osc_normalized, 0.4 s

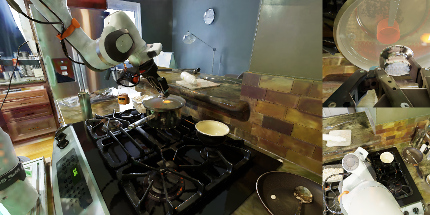R 571 15 194, 53 -6 -84, 9 100 -2, 41. Camera 170 -539 394, 53 77 -36, 82 -57 -1

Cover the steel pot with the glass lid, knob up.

[0.005, -0.002, -0.005, -0.011, 0.008, -0.001, -0.59]
